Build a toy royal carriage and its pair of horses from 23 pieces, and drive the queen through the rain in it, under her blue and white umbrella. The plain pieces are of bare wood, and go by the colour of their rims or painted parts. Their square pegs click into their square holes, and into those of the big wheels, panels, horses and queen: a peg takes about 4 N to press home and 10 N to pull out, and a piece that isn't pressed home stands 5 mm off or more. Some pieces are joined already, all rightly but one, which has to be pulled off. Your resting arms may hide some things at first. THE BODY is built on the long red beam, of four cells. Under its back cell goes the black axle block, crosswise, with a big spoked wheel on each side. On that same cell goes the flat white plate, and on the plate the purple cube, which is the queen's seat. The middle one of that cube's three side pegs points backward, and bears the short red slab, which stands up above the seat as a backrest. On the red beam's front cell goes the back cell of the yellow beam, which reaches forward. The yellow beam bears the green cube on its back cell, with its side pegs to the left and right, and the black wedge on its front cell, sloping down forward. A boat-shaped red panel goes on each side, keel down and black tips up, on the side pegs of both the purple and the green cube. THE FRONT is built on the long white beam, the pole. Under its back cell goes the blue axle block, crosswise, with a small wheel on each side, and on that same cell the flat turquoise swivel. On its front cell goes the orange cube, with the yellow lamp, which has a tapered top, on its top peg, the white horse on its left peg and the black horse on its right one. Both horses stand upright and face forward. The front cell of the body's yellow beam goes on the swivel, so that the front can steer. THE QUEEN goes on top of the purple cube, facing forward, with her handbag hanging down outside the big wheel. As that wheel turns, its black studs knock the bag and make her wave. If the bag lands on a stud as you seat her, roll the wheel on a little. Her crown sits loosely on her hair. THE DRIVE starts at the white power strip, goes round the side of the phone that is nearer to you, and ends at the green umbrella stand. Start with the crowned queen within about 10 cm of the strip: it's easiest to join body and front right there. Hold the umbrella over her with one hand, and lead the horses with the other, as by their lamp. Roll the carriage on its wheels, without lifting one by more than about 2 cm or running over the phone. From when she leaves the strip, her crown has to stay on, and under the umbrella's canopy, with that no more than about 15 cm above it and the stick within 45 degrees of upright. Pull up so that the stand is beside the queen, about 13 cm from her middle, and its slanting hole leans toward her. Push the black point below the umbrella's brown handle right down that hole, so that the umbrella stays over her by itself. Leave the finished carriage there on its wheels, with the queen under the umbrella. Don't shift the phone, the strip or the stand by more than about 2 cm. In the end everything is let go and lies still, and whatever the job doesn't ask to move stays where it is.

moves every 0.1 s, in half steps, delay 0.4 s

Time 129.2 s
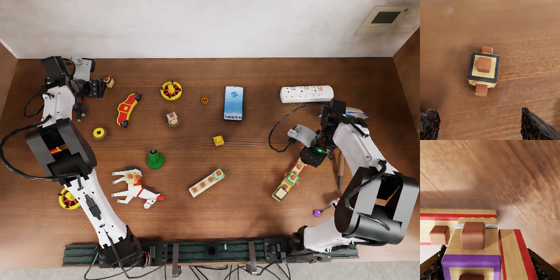C567 R588703323504600505564494577047 L399699393513574566599497483062

L505512512505512497500
L506508514505508497500
L508510517503506497500
L510516515503506497500
L509514511501506496500
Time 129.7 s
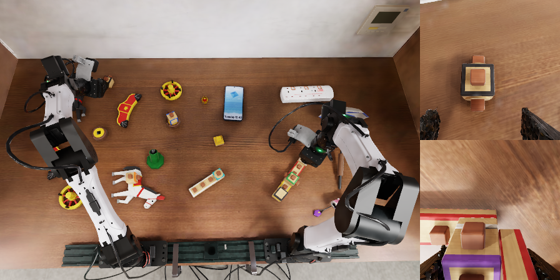C567 R588703323504600505564494577047 L400702396523572566596497471062

L508510507
L508504507
L509502505
L509502505
L509502505
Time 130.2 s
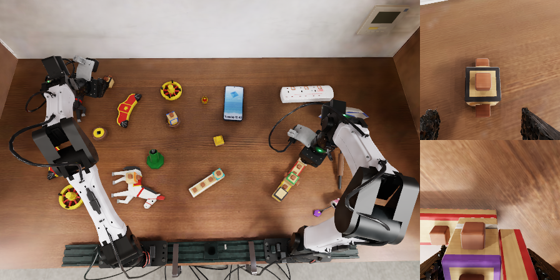C567 R588703323504600505564494577047 L400704398523571566595497470062

L509504505
L509502505
L509504505
L509502505
L509504505
L509504505
L509504505
L509504505
L514514517504504499500
L519524527506502500500
L523530530507502498500
L526536524
L525536520499500496500
L519528520502498499500
L517518522
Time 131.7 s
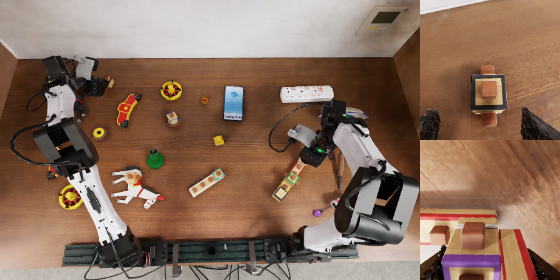C567 R588703323504600505564494577047 L399704400522569569595500470062

L517518513
L517526511499500496500
L516528515501498496500
L516528515
L517524511
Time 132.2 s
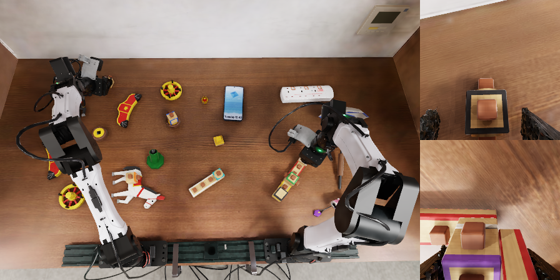C567 R588703323504600505564494577047 L401707404521568571595501470062

L519522508
L515516506
L515510506
L514510508
L514510508
